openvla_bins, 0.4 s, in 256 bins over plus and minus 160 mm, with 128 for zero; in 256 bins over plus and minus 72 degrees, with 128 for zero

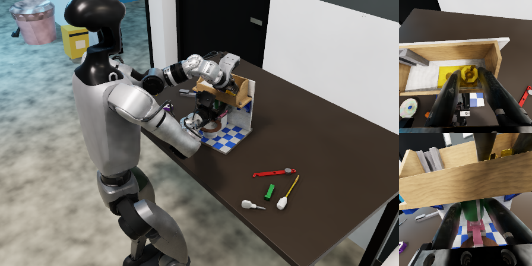R 70 -108 1246, 60 -50 63, 80 37 -47, 41. L 106 -147 1188, 44 22 87, 79 36 -49, 28. Camera 783, 0 -80 -60

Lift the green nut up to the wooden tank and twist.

130 129 128 128 105 112 0 128 128 128 128 128 128 0
